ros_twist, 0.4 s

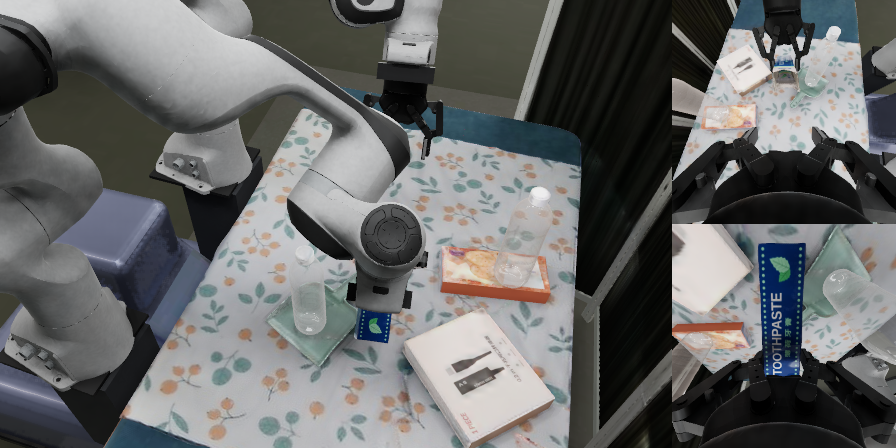R 458 -14 157, -14 55 -82, -98 -19 4, 51. L 430 167 235, 8 -47 -88, -99 -16 0, 85. Camera 584 -611 903, -22 64 -74, 94 33 0

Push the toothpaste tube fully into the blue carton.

right_twist: {linear: {x: 0.000, y: -0.002, z: -0.001}, angular: {x: 0.00, y: 0.00, z: 0.00}}
right_gripper: {position: 0.051}
left_twist: {linear: {x: 0.000, y: 0.006, z: 0.007}, angular: {x: 0.00, y: 0.00, z: 0.00}}
left_gripper: {position: 0.085}
